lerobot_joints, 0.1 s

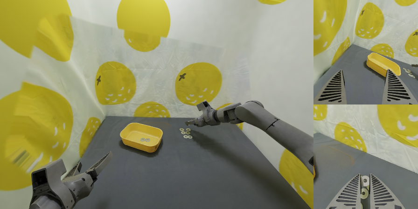R joints -35 -48 -34 -92 50 -49 11, 575 -189 80, 66 39 -64, 52 -86 0, 23. L joints 142 -18 -10 -167 -17 30 -12, 209 264 164, 93 1 -36, 13 -94 31, 119. Base. Camera -124 25 584, 88 0 -47, 0 -100 0
{"right_j1.pos": -34.6, "right_j2.pos": -48.3, "right_j3.pos": -33.7, "right_j4.pos": -92.2, "right_j5.pos": 49.8, "right_j6.pos": -48.6, "right_j7.pos": 10.9, "right_grip.pos": 20, "left_j1.pos": 141.6, "left_j2.pos": -18.3, "left_j3.pos": -9.7, "left_j4.pos": -167.3, "left_j5.pos": -17.0, "left_j6.pos": 30.3, "left_j7.pos": -11.6, "left_grip.pos": 99, "forward.pos": 0.0, "left.pos": 0.0, "turn_left.pos": 0.0}

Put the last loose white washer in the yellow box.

{"right_j1.pos": -35.9, "right_j2.pos": -46.6, "right_j3.pos": -31.6, "right_j4.pos": -98.0, "right_j5.pos": 52.5, "right_j6.pos": -51.8, "right_j7.pos": 5.1, "right_grip.pos": 15, "left_j1.pos": 141.6, "left_j2.pos": -18.3, "left_j3.pos": -9.7, "left_j4.pos": -167.3, "left_j5.pos": -17.0, "left_j6.pos": 30.3, "left_j7.pos": -11.6, "left_grip.pos": 99, "forward.pos": -0.1, "left.pos": 0.0, "turn_left.pos": 0.0}
